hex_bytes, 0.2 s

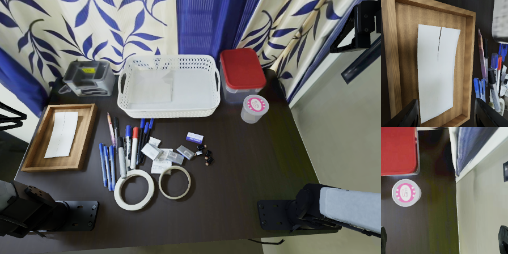R 323 210 289, -1 89 46, 100 0 1, 98. L -479 415 251, 61 74 28, 76 -65 6, 49. Camera 515, 0 88 48, 100 0 0

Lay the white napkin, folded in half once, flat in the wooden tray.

8008008008008008000008028057FF8008008007EA
